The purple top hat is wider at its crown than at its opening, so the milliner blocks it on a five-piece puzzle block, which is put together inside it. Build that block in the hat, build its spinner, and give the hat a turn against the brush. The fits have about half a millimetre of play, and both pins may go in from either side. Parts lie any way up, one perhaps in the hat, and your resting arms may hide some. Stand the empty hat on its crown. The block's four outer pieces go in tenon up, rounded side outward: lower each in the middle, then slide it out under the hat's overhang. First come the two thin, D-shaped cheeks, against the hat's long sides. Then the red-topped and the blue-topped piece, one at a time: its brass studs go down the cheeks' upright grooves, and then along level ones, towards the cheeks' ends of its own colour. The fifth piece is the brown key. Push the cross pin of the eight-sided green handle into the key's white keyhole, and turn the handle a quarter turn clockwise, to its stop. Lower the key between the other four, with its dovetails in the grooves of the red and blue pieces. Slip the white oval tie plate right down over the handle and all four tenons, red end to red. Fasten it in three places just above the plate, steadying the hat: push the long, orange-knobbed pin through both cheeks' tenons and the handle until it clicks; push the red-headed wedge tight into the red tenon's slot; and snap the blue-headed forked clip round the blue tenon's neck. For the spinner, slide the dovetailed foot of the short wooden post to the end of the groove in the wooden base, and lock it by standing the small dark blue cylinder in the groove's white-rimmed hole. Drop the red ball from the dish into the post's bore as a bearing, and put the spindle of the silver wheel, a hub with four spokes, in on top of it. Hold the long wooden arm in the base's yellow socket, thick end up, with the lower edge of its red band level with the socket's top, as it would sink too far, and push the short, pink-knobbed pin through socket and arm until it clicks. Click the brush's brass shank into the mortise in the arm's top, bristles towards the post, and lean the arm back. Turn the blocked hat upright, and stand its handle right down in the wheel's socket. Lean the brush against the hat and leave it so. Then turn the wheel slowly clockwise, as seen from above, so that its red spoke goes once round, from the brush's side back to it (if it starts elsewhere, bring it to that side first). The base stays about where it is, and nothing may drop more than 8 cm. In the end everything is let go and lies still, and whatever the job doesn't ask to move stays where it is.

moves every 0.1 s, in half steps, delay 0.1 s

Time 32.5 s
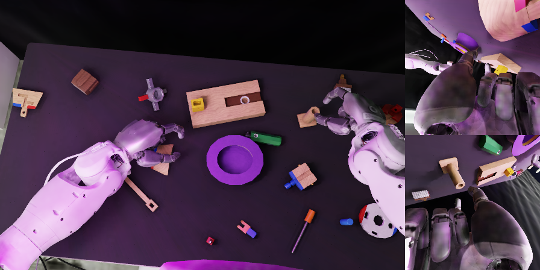C576 R574711319457586526441494420034e616655209 L474725298567574496516491598037e396665215

L408528486490502505500e488500465
L424520484492500503500e489498473
L442514486492500503500e492498481
L467508492e497500488
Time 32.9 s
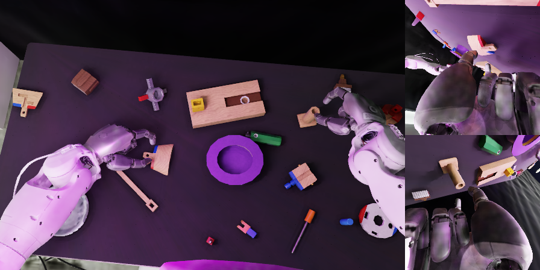C576 R574711319457586526441494420034e616655209 L459729296565575491517497598037e394665209

L487504495e500500496
L498502498
hold
hold
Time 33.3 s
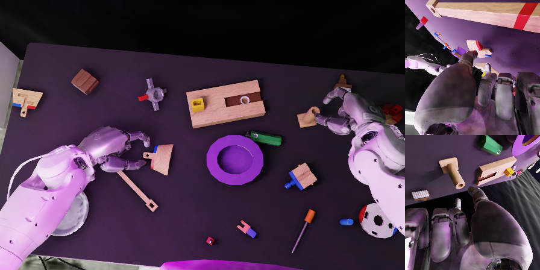C576 R574711319457586526441494420034e616655209 L457730295565575490518498598037e394665208

hold
L502512500500500500492
L506522501500500500492
L508522501
L506516499
L506512499
